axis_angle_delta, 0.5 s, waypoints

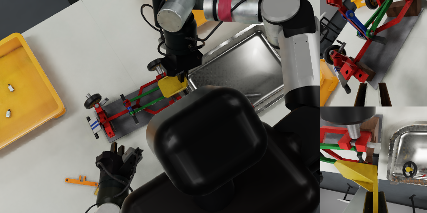R 305 -149 158, -49 20 -85, -8 -98 -18, 5. L 234 124 84, 72 -45 -53, -70 -47 -54, 16. Camera 89 63 1285, 15 -9 -98, -53 -85 0

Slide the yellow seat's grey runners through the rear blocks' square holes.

right position: 0.0 0.7 -0.1; rotation: 0.40 -0.60 0.69 0.2; gripper: 0.0
left position: 0.0 0.0 0.0; gripper: 1.5
